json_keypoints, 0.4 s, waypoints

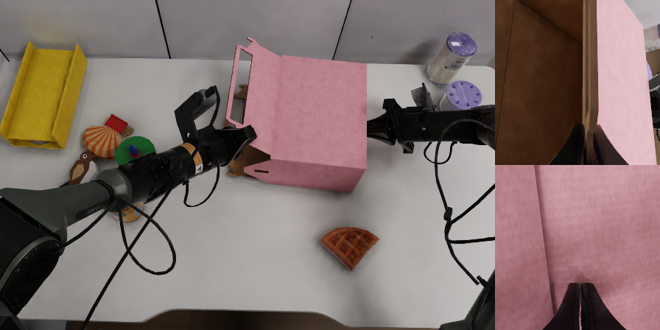R 440 -241 79, 24 82 -53, -14 -51 -85, 0. L 382 -1 158, 58 -68 -45, -7 -59 80, 2. Camera 10 5 863, 40 -1 -91, 0 -100 1
{"right": {"points": [410.9, -339.2, 141.7, 441.3, -236.2, 87.2, 438.4, -246.3, 70.1]}, "left": {"points": [313.2, 80.2, 212.9, 381.6, -8.0, 167.3, 383.1, 5.3, 149.3]}}

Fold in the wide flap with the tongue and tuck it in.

{"right": {"points": [409.1, -362.0, 148.1, 439.5, -261.6, 89.0, 436.3, -272.4, 72.5]}, "left": {"points": [313.1, 80.1, 212.9, 381.6, -7.3, 166.4, 383.0, 4.6, 150.3]}}
